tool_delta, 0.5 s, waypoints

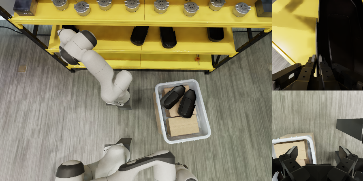R 217 937 -252, 0 100 -2, -100 0 -2, 85. L -625 1182 753, -30 88 36, 78 1 63, 5. Camera 1648, 0 97 23, 100 0 0

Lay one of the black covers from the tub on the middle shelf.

L499500515499501500495
